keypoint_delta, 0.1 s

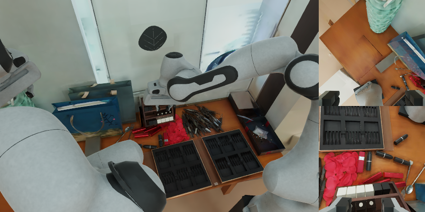R 18 772 639, -14 98 -17, -97 -17 -18, 33. L -414 458 395, 0 100 0, 48 0 88, 78. Camera 965, 0 76 65, 100 0 0

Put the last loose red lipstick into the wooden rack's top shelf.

R519525450501503539491503542 L500500500500500500500500500
